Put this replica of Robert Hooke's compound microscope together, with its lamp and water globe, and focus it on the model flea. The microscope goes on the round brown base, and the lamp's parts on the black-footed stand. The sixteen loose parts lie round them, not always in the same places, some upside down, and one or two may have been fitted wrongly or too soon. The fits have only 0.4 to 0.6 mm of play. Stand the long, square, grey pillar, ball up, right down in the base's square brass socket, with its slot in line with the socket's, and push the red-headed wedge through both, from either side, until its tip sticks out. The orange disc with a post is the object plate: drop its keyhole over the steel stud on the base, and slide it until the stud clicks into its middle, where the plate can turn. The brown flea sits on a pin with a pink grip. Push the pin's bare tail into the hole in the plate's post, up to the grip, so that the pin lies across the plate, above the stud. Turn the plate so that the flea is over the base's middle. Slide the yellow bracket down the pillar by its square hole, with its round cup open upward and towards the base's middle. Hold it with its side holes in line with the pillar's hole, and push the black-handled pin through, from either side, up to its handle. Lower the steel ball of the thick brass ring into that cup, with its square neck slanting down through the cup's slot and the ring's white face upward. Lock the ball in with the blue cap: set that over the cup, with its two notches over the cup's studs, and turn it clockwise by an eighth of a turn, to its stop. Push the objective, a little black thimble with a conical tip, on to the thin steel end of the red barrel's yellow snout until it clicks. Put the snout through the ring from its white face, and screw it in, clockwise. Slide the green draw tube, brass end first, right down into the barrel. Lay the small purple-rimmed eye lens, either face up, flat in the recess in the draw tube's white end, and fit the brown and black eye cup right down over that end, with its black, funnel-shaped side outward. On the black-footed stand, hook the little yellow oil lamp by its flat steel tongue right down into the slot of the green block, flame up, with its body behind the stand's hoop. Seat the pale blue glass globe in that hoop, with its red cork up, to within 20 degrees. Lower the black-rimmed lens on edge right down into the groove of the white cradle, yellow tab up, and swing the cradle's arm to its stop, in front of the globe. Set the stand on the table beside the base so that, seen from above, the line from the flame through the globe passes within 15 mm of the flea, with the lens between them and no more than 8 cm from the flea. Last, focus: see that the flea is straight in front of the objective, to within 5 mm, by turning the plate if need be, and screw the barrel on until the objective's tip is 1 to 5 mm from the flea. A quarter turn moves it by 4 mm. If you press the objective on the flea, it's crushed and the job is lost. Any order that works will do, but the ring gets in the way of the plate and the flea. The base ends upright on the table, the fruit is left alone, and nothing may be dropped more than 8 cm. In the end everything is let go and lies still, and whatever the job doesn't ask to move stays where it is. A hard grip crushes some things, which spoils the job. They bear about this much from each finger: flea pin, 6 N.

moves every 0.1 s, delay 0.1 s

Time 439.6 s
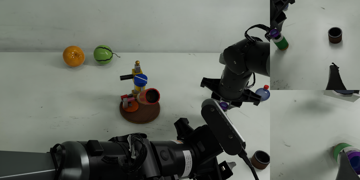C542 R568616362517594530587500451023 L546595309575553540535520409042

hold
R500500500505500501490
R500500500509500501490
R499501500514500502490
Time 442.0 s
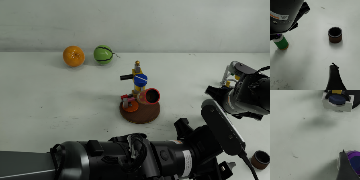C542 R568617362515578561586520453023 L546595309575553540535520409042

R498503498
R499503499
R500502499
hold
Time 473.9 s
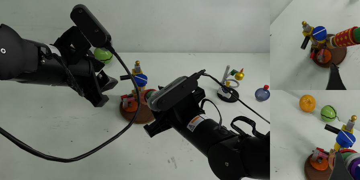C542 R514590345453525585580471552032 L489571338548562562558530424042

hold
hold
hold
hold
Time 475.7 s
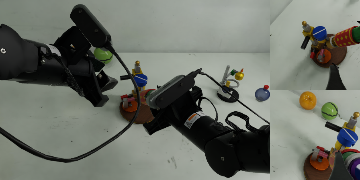C542 R514593348453525584580472553032 L489571338548562562558530425042

R498504503
R499503502
R499503502
R499503502
R499503502
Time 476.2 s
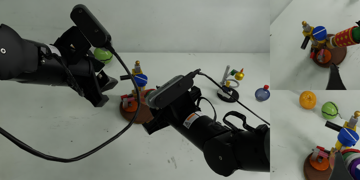C542 R514593349453525584580472553032 L489571338548562562558530424042

R499502501
hold
hold
hold
R500502501
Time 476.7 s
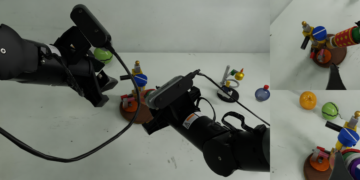C542 R514594349452525584580472553032 L489571338548562562558530424042

R500502501500500499490
R500503501
R500503501
R500503501
R500503500
R500503500
R500503500
R500503500
R500503500
R500503500
R500503501
R500503500
R500503500
R500503500
R500503500
R500503500
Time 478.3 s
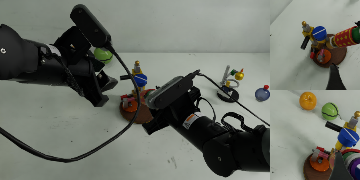C542 R514594349452524584580471553032 L489571338548562562558530424042

R500502500499500499514
R500502500500500499510
R500501500500500500511
R500492501
R502489497
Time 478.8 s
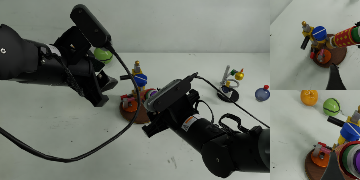C542 R514596349453527584579471554043 L489571338548562562558530424042

R503487493502500502500
R511486483
R518483475501501503500
R526485473500504504500
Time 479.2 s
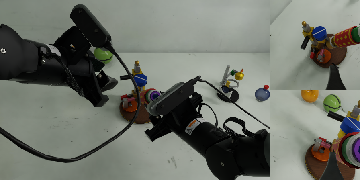C542 R516597346453529583579471554043 L489571338548562562558530424042

R532488476498508505500
R532491482497509506500
R534494485497510506507
R536498486496510506507
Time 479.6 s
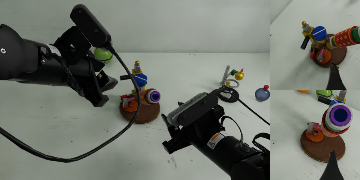C542 R526598338458533585583475550045 L489571338548562562558530424042

R539502486494512506500
R541503487493513506500
R541504486493513506500
R541505486493512506500
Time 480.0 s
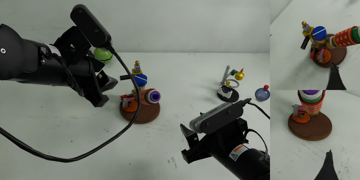C542 R538602333467539586589481542049 L489571338548562562558530425042

R541506486493512506507
R541506486493512506507
R540506486493512506500
R539506486494512505500
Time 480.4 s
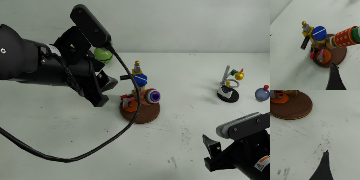C542 R552606328477547585594488531056 L489571338548562562558530424042

R539507486494512505500
R538507486494511505500
R538507486494511505500
R535506486494510504500
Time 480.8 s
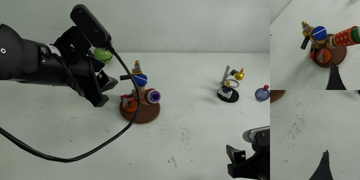C542 R567612323489556582599496517056 L489571338548562562558530424042

R531505488495508503500
R523502491497506503500
R518501493498505503500
R515499494499504502500
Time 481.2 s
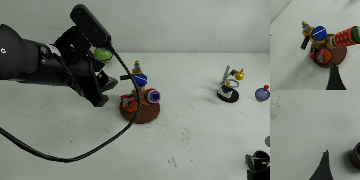C542 R576615319494562578600499508056 L489571338548562562558530424042

R513498495500503501500
R511497496500503501500
R509496497
R508496498501502501500
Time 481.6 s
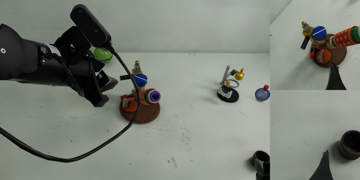C542 R581617317497565576600501504056 L489571338548562562558530424042

R507496498501502501500
R507496498
R506495498501502501500
R503494500
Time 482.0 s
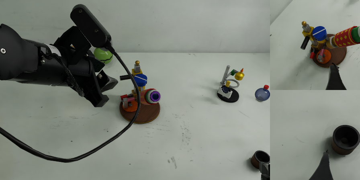C542 R584618316498567575600502501056 L489571338548562562558530424042

R501493501
R500492502503500500500
R500492503504500500500
R500492503504500500500
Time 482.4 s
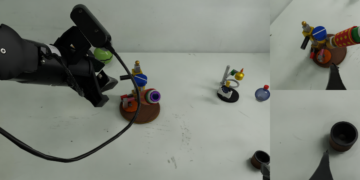C542 R584618315498567574600502500056 L489571338548562562558530424042

R500493503503500500500
R500495502
R500497502
R500498501
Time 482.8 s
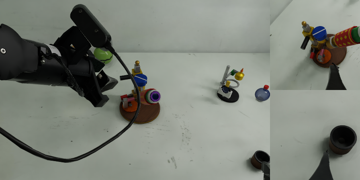C542 R584617316498566575600502500056 L489571338548562562558530424042

hold
hold
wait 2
R499506508
R498513515500499499500
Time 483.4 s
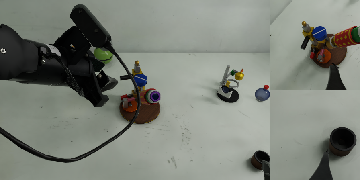C542 R584617316498565576600502500056 L489571338548562562558530424042

R498517521
R499514523
R499510520
R499509517
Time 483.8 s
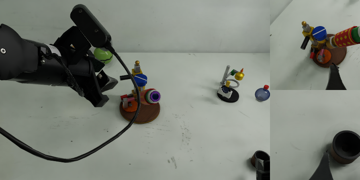C542 R584622321498566575600501501056 L489571338548562562558530424042

R499508514
R499507513
R499506512
R499505510
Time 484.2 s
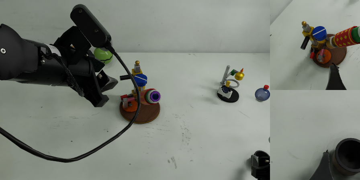C542 R584625324498565576600501501056 L489571338548562562558530424042

R499505509
R499506509
R499506510
R499504508
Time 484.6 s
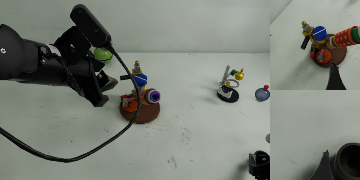C542 R584626327498565576600502501056 L489571338548562562558530424042

R499502506
R499501504
R499501503
R499501503
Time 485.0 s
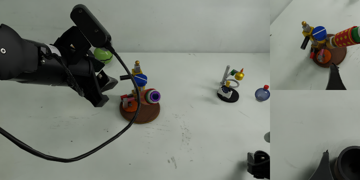C542 R584627328498565576600502501056 L489571338548562562558530424042

R499501503
R499501502
hold
hold
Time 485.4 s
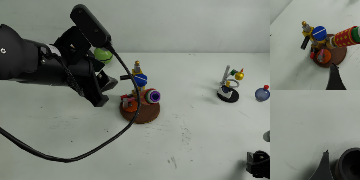C542 R583627328498565576600501501056 L489571338548562562558530424042

hold
hold
R500499500501500500460
R500499500501500500460
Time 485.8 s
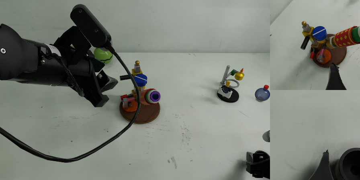C542 R583627328498565576600501501049 L489571338548562562558530424042

R500500500500500500460
R500501499500500500464
R500501499500500500464
R500501499500500500464
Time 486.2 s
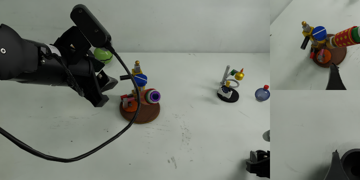C542 R583627329498564576600501501037 L489571338548562562558530424042

hold
hold
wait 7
R499492500 L508498488497501500500
R498485501 L516496475493502499500
